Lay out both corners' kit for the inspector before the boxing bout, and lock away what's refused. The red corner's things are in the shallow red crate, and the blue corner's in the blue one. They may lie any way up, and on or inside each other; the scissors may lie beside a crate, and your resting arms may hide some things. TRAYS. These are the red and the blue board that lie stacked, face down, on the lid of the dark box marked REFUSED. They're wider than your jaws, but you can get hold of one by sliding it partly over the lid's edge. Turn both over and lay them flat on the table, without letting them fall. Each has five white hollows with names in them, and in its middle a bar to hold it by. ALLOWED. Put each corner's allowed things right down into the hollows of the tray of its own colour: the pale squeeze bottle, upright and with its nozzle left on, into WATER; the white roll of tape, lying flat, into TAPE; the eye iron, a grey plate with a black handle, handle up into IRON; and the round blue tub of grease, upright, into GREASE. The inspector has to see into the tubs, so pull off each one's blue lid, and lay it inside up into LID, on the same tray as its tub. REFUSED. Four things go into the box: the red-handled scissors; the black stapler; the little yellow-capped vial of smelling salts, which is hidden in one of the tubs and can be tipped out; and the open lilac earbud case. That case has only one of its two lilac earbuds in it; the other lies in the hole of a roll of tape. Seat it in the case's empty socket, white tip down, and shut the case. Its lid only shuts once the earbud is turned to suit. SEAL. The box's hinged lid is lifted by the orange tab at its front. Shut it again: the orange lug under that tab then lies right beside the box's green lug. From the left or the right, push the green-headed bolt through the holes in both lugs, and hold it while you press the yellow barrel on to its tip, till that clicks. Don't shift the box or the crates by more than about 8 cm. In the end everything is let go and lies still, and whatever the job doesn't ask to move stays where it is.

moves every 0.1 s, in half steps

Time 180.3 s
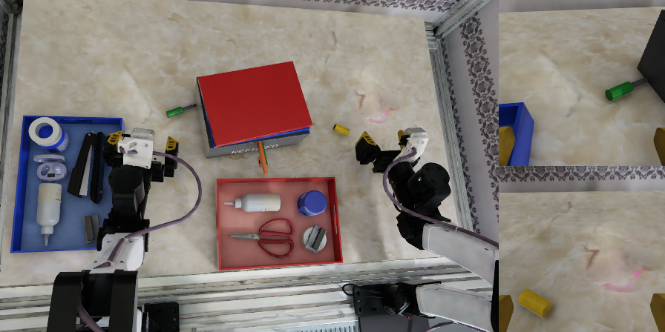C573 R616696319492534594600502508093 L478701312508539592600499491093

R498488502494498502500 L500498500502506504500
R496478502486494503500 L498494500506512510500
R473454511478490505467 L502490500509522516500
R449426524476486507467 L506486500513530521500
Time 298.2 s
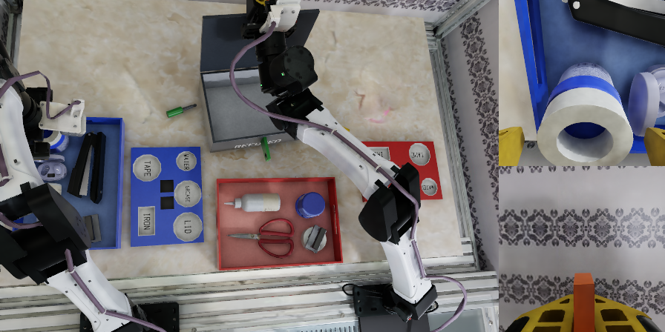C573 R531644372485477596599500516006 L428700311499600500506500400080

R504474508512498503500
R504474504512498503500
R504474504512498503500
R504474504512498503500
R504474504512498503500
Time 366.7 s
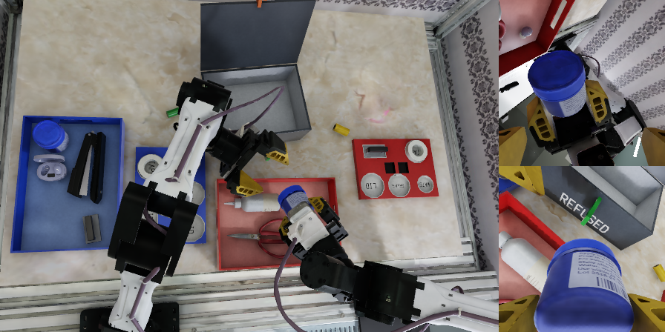C573 R557683271476560577571457555055 L544675285587527459547431554077

R481432519527504527490
R483430517521504525490
R487436513519504523490
R491440512517504521490
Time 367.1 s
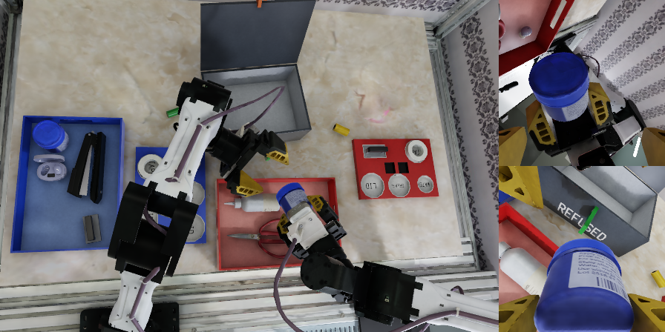C573 R556681272475556579573457554055 L544675285587527459547431554077

R491442512517504521490
R492448510513504519490
R492466508509502512490
R494484504504502506490
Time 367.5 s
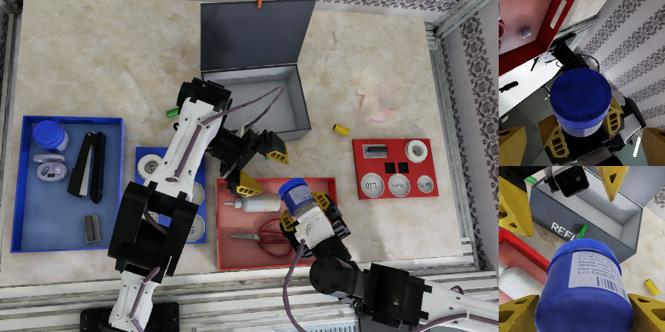C573 R556675273472549583577459550055 L544675285587527459547431554077

R494492502
R496496500
R496498500
R496498500
R496498500
R496498500
R496498500
R496498500
R496498500
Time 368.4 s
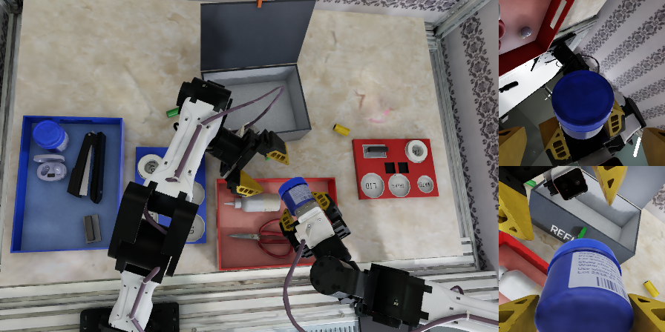C573 R555675273472548583577460549055 L544675285587527459547431554077

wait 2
R500504500
R500504498
R500504498
R500504498 L514506497502502498500
